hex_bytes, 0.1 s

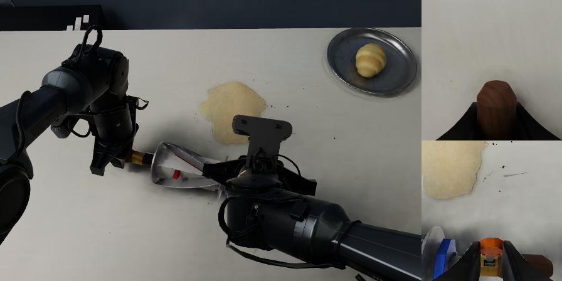R 82 543 255, 17 80 58, 98 -5 -21, 17. L -169 607 312, -6 99 -12, 24 13 96, 27. Camera 640, 0 87 49, 100 0 0

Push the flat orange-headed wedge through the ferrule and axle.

7EB801808800800800FFF800800800800800800FFF
